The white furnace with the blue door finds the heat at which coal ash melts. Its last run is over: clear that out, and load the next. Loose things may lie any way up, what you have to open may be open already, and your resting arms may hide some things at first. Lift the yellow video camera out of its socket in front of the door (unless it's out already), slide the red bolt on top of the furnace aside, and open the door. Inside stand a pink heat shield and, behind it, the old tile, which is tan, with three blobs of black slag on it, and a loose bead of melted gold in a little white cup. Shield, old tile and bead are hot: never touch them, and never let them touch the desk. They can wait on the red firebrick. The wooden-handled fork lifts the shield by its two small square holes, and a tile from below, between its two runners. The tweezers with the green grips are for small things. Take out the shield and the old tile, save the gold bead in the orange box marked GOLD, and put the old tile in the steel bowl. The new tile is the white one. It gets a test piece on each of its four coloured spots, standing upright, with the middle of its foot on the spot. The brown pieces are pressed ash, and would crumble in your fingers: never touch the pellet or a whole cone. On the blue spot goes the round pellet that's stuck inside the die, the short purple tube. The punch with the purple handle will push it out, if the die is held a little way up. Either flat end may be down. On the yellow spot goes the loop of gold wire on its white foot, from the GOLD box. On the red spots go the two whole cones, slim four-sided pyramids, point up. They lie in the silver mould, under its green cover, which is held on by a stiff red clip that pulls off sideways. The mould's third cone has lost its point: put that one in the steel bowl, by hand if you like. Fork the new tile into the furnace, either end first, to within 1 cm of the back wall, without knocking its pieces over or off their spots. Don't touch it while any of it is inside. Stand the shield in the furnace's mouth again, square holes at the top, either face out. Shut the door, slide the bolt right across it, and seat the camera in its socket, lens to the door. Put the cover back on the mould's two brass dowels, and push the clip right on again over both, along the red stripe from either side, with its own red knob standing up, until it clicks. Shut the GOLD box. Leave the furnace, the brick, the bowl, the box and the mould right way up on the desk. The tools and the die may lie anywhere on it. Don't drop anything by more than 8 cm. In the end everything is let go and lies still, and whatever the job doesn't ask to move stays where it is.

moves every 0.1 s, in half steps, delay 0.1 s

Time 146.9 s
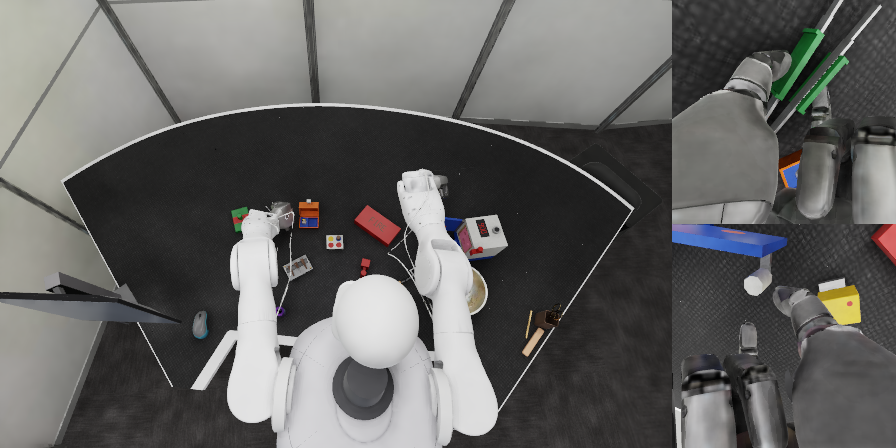C567 R588788389538586466432501426032e566719305 L441822390463579549579500561028e448717310

hold
hold
L500488500
L500476500
L500470502e486468499
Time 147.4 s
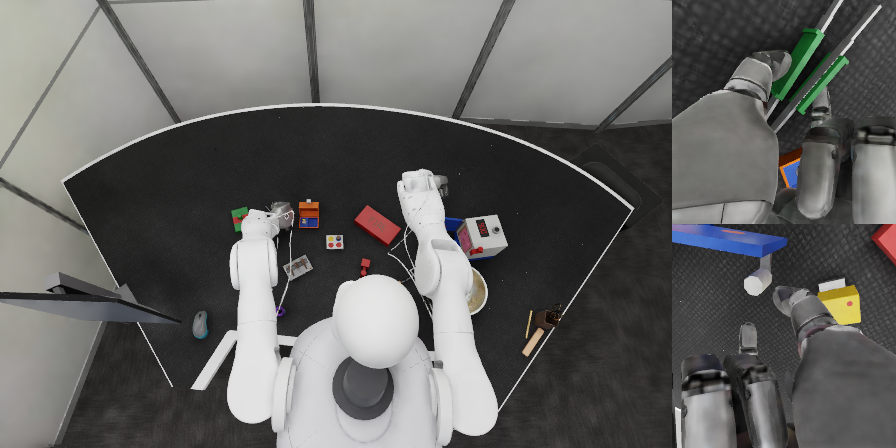C567 R588788389538586466432501426032e566719305 L441821390463579548579500561028e448715310

L500470502e484470499
L496474502
L498488502
hold
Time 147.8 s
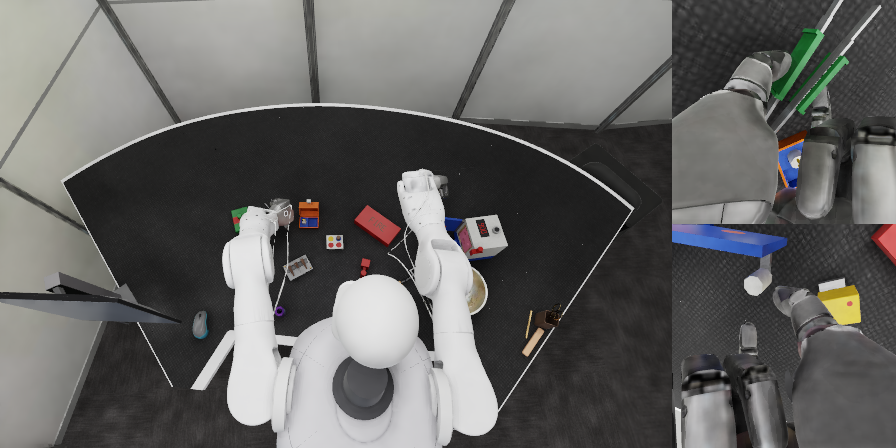C567 R588788389538586466432501426032e566718305 L441815390463579549580500561028e446710310

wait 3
R498500500e502490500
R496500500502496500500e502486502
R492500501502492498500e502476502
R488498503502490496500e500478500
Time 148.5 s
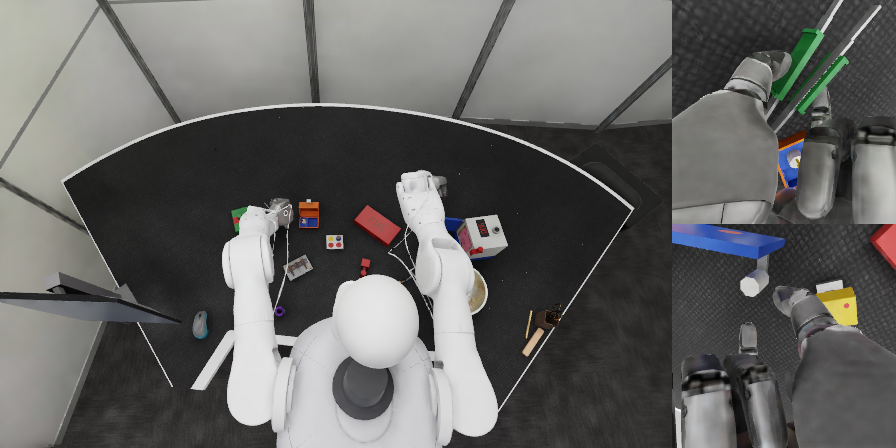C567 R587789389539586468434501425032e567716305 L441815390463579549579500561028e446710310

R482500499500488496500e498476500
R478500498502486498500e500466500
R474498496502482496500e500456498
R469498490502478496500e500454496
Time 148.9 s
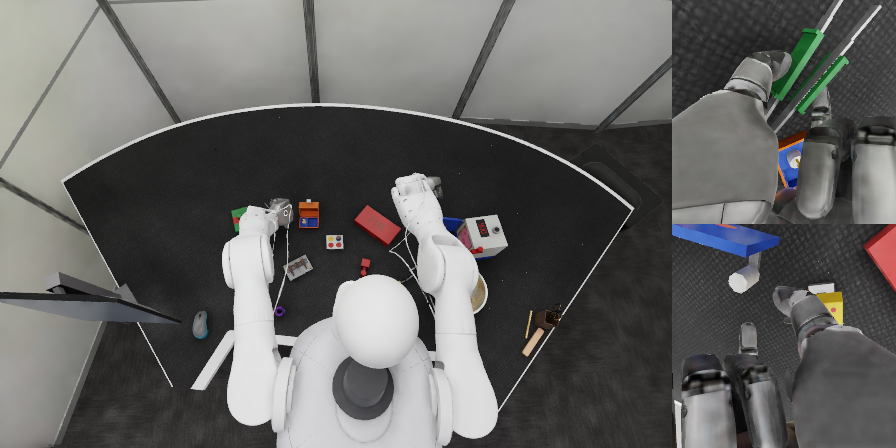C567 R583789388544585472442504419032e567710305 L441815390463579549579500561028e446710310

R465498486502474496500e500448494
R463498481502472498500e499448492
R456498473502472498500e499446490
R453498465502470498500e499446486
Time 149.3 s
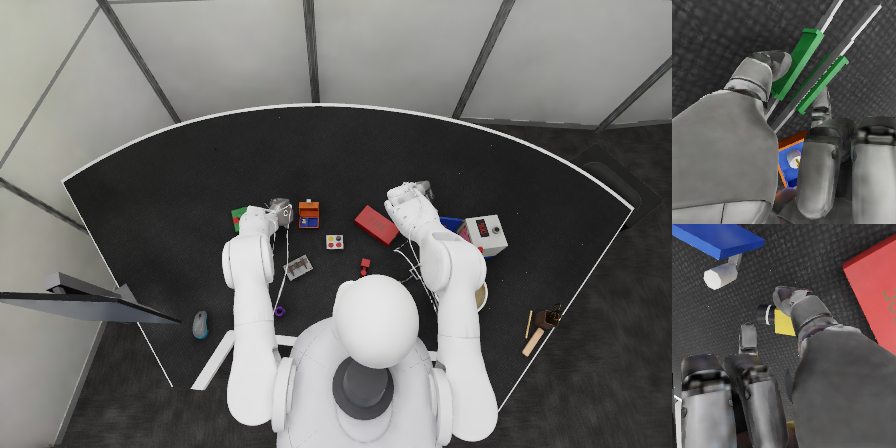C567 R575789384551584482459506409032e566699304 L441815390463579549579500561028e446710310

R453496459500468500500e499444484
R450496451500466502500e499444482
R450496445500466502500e499446480
R450498439498468504500e498450478
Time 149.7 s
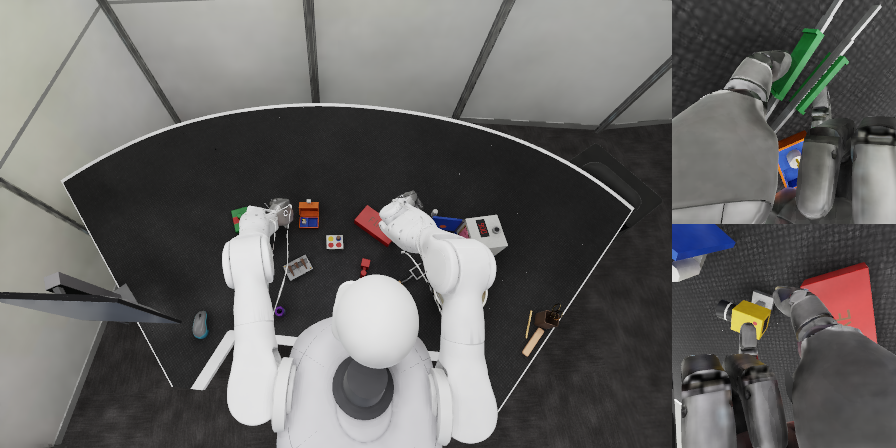C567 R564788373554584497486506401032e566686300 L441815390463579549579500561028e446710310

R451498433496468506500e498452476
R457498429496468504500e498454476
R461496429496470504500e498458476
R463496428496474506500e498464476
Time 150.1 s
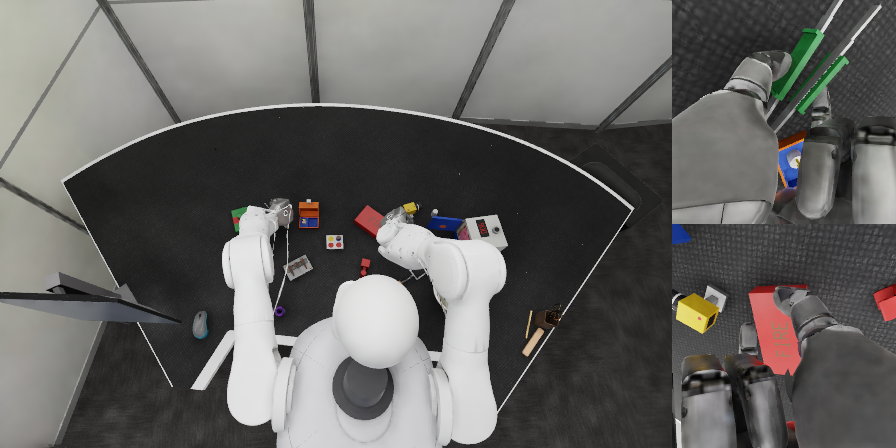C567 R555788360551586506507503400032e566677295 L441815390463579549579500561028e446710310

R469498434496478506500e498468478
R476498442496480504500e499474482
R480498451496484504500e499480484
R485498465496488504500e499486488
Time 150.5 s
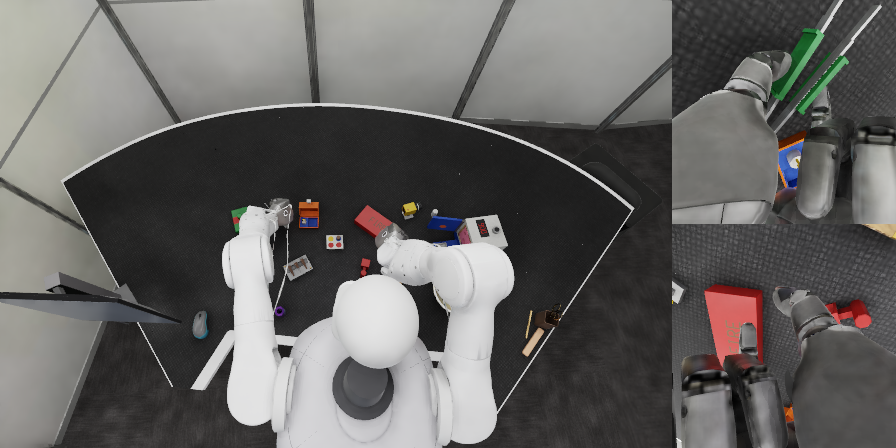C567 R549788346546588511523500403032e566671291 L441815390463579549579500561028e446710310

R491498481498494502500e500492494
R496498494e500498498
hold
hold
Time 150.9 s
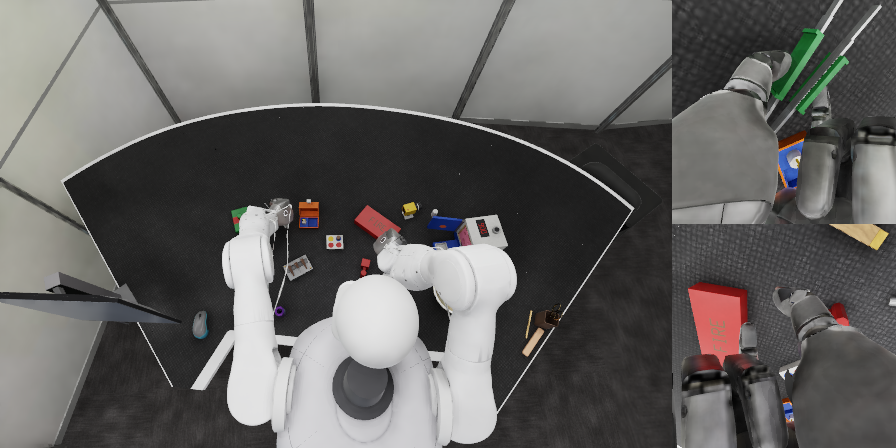C567 R548788342545589512526499404032e566669290 L441815390463579549579500561028e446710310

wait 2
R496504496498498500500e502502502
R487518481494494502500e511512509
R473536462486488503500e521524519
R460548447482482503500e532538526
R449554433478478508500e542550529
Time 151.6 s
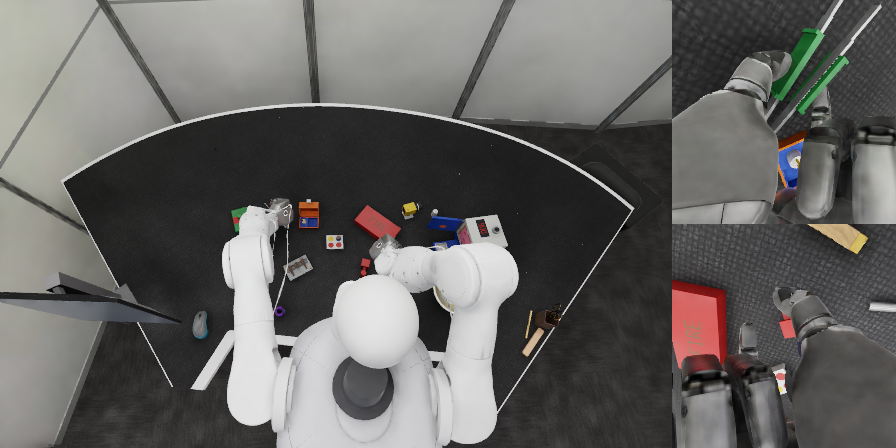C567 R543793336542590509533494406032e569673293 L441815390463579549579500561028e446710310

R444556424477474510500e550560530
R438552418479472512500e556572528
R436544418481472513500e562584524
R438536424485472515500e567592517
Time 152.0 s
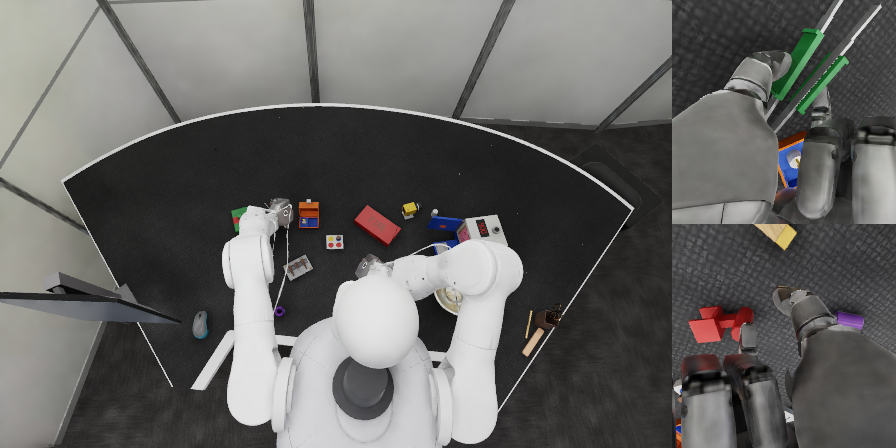C567 R530804320534594502552483416032e580687298 L441815390463579549579500561028e446710310

R447526436489476517500e569598507
R456518447495480516500e572602495
R467512464501486516500e571602483
R483508483505492514500e568598471
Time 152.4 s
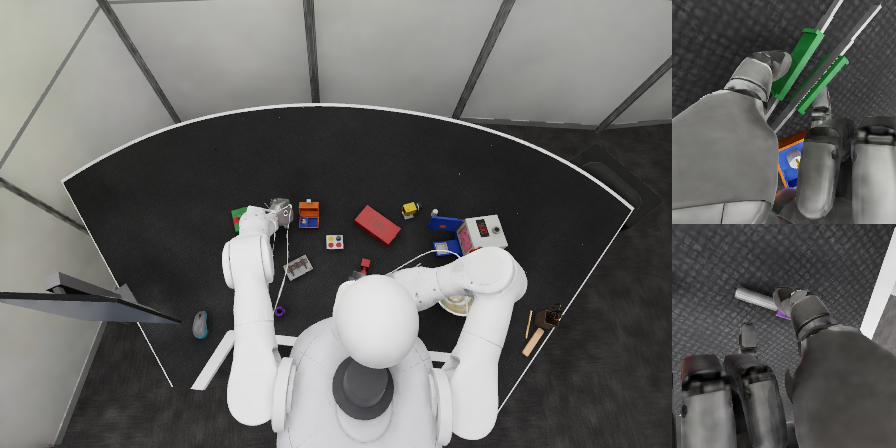C567 R519809308522598502568486428032e595708299 L441815390463579549579500561028e446710310

R500506498511498509500e565594459
R521510507512502503500e563588449
R537510517516506499500e558576442
R554512522518510495500e554564436
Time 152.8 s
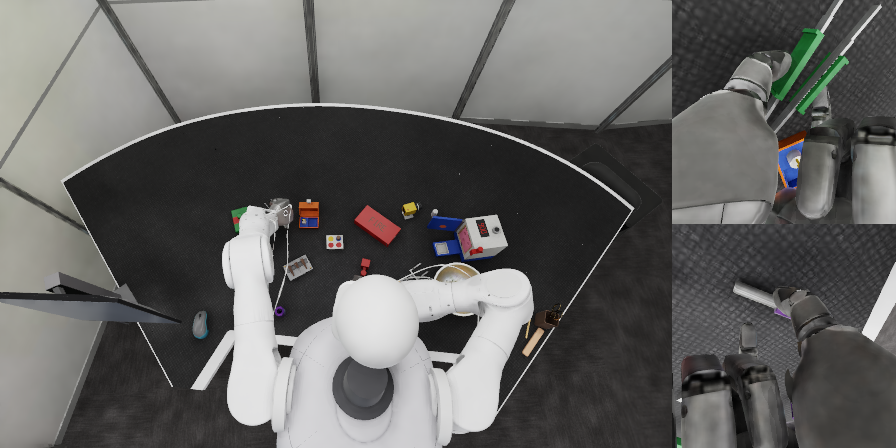C567 R520810308517598511570496428032e609727290 L441815390463579549579500561028e446710310

R566512523517514489500e547554434
R574512523515514487500e542542437
R574510521513514485500e536528443
R571510515513512485500e528520450
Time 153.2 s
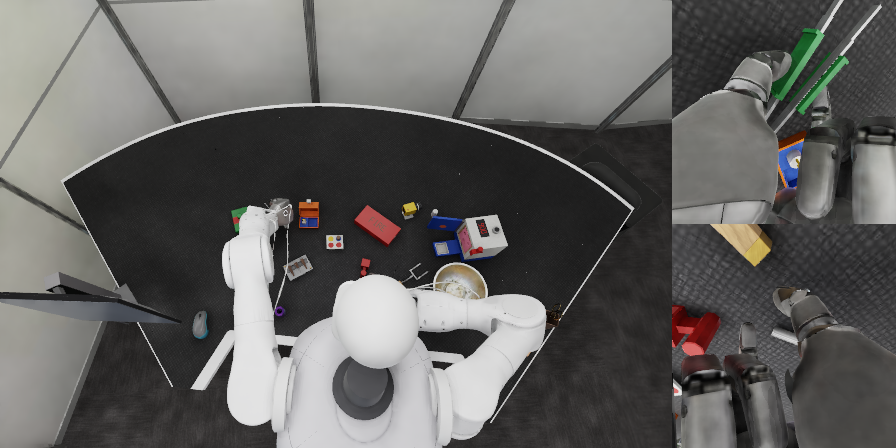C567 R535813313526594522563501422032e618738277 L441815390463579549579500561028e446710310

R561506512511510487500e523514458
R547504507505508490500e516508469
R528504502504504494500e509504483
R512502499e504502494
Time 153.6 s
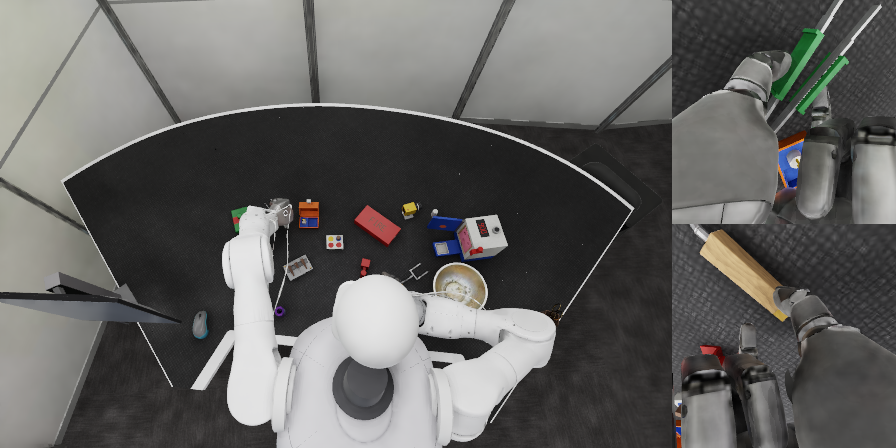C567 R546814316535590526557501418032e623741269 L441815390463579549579500561028e446710310

hold
hold
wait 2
R504512502
R508522505
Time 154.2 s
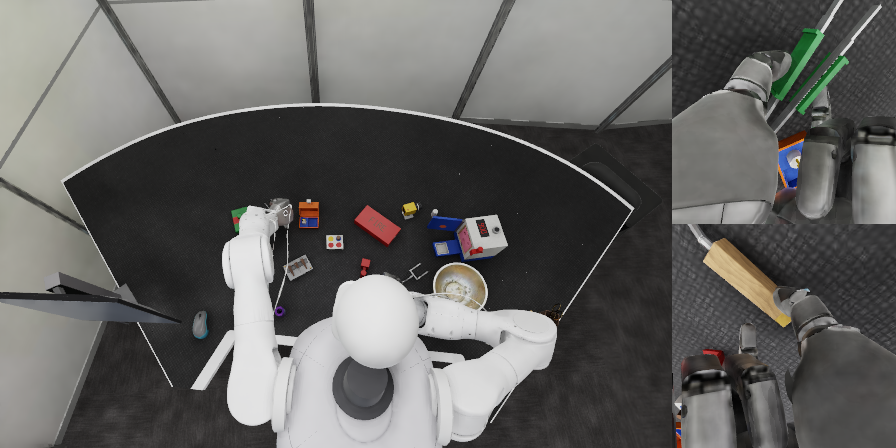C567 R547814316536589526557501418032e623741268 L441815390463579549579500561028e446710310

R506516504
R504514504
R506518506e497492512
R504512504e497490512
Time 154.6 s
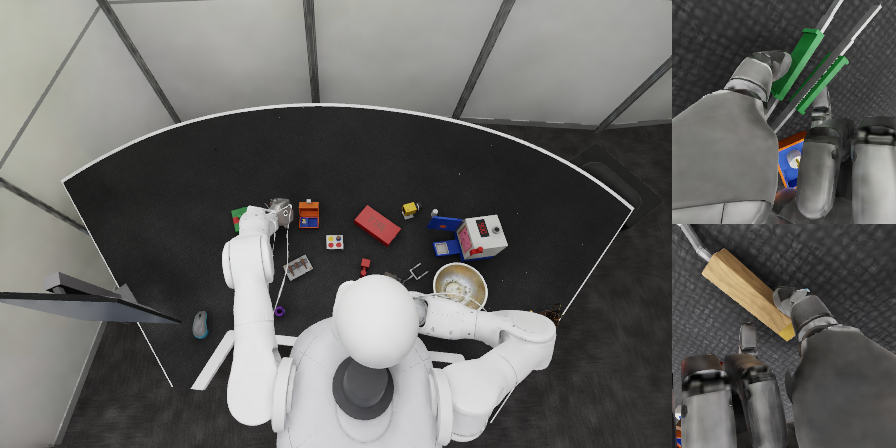C567 R549818317536589526557501418032e623741268 L441815390463579549579500561028e446710310

R504510506
R506514506
R506514504
R502508502500500500494
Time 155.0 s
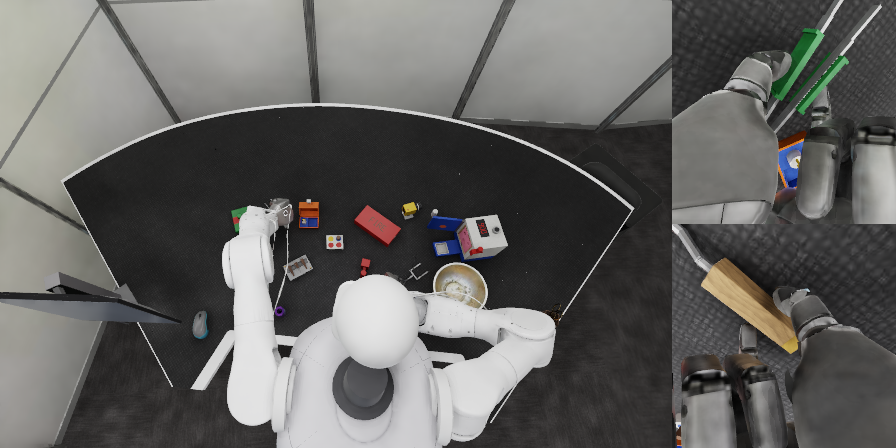C567 R550821318536589526557501418032e623740269 L441815390463579549579500561028e446710310

R500504500498500500494
R500504500e497492512
R500504500e495490514
R498502502502500500481
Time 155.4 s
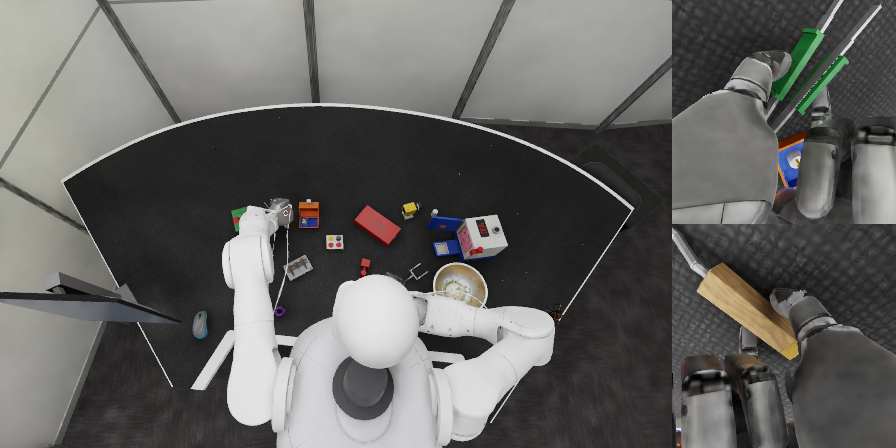C567 R550822318536590525557500418028e623739270 L441815390463579549579500561028e446710310

R498500500502500500481
R500500500500500500492
R500500500500500500492
R500500500500500500492
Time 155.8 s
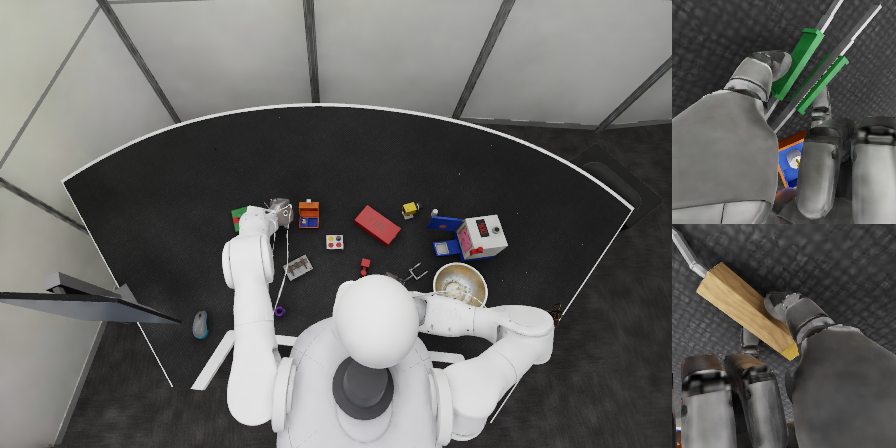C567 R550822318536589526557501418019e622739271 L441815390463579549579500561028e446710310

R500488500
R500476500
R500472502
R500472502
R500476500
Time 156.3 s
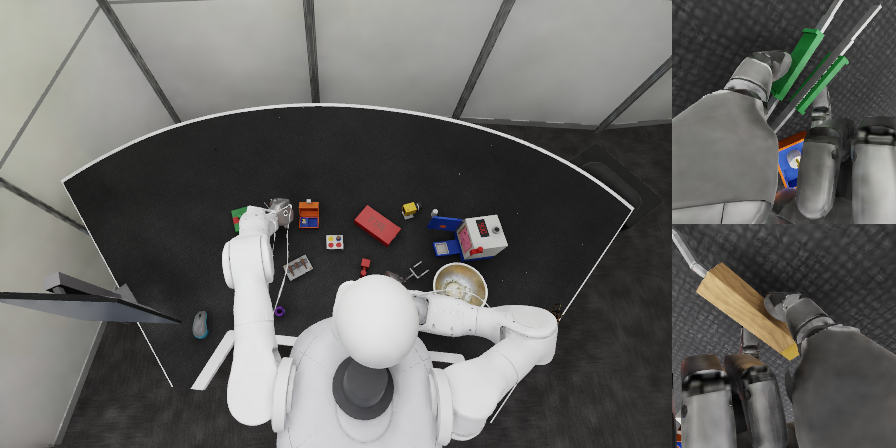C567 R550817318536589526557501418019e623737270 L441815390463579549579500561028e446710310

R500488500
hold
hold
hold
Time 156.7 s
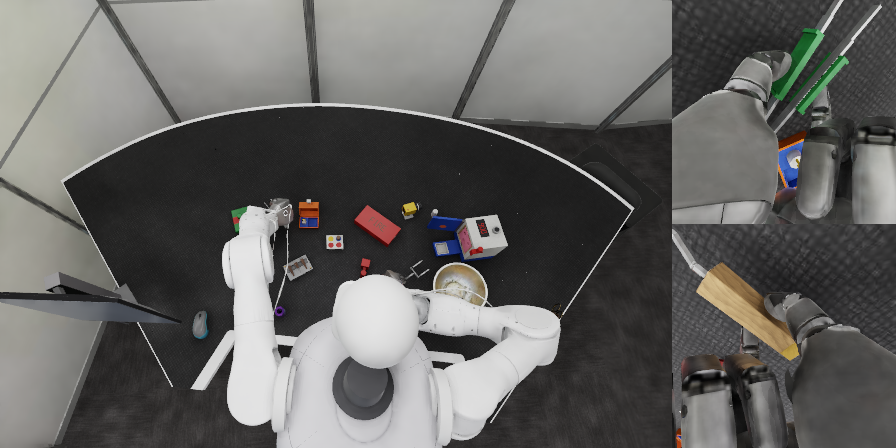C567 R550815318536589526557501418019e624736270 L441815390463579549579500561028e446710310

R516494525500508498490e500496502
R552474588500528498490e499490508
R587444646500548502490e499482512
R600418663501558510490e497478514
R588410638501554516490e497480514
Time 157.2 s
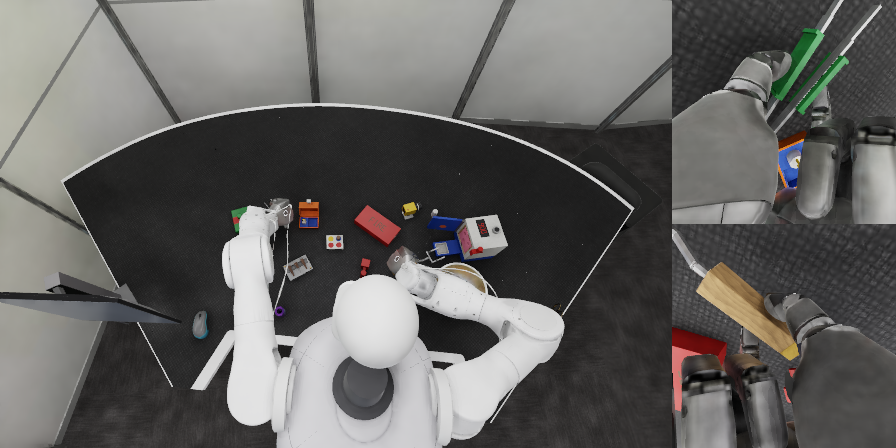C567 R566804344541590513528501404019e624733272 L441815390463579549579500561028e446710310

R556434582499534514490e499486508
R520474529498512506490e500494502
R502496504
hold
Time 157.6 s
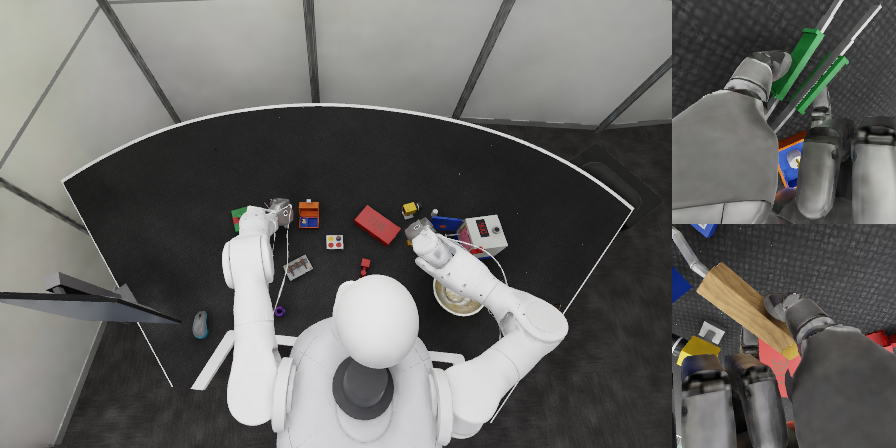C567 R573796355536593507513502401019e624731274 L441815390463579549579500561028e446710310

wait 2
R506500502500498502490
R512500501
R520500505
R526500504
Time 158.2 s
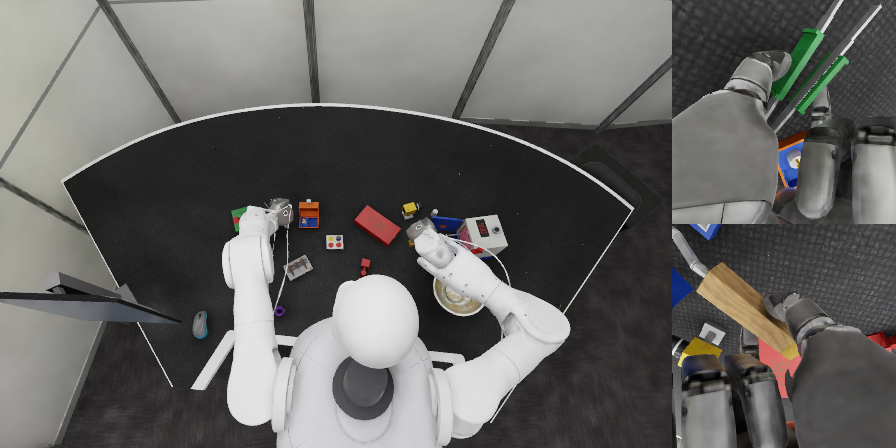C567 R575796355536593507514502401019e624730273 L441815390463579549579500561028e446710310

R528500504
R520500505
R520498505
R530498506
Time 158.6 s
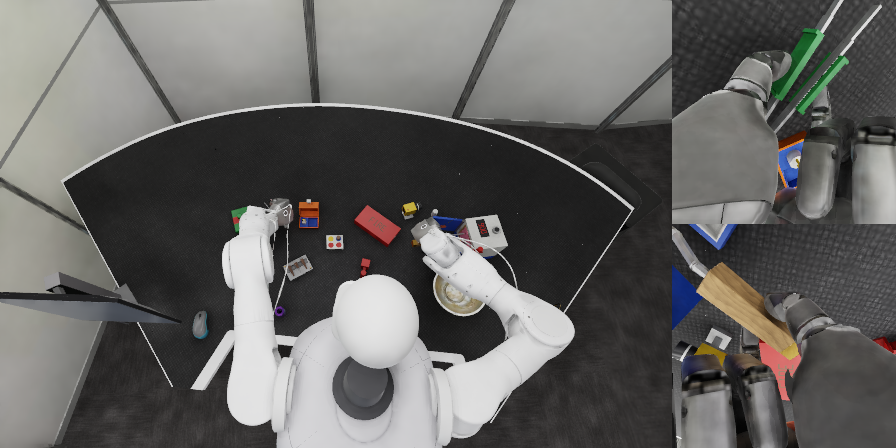C567 R578796355534594507515502401019e626729271 L441815390463579549579500561028e446710310

R539500507
R539500507502502496490
R539500507
R539500507
